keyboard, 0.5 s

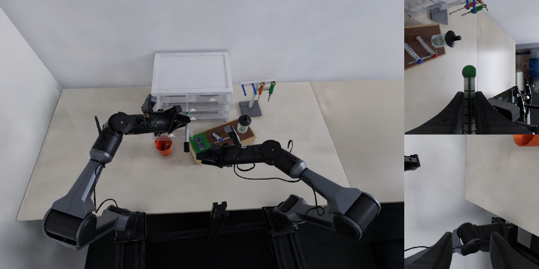R 9 704 314, -92 39 9, 39 92 3, 34. L -49 630 414, 78 48 39, 51 -86 3, 10. Camera 990, 1 87 50, 100 -1 0

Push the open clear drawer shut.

R> a33 f27 w25 i17 e4 l8 x16 L> a37 r41 w13 k1 q11 x7
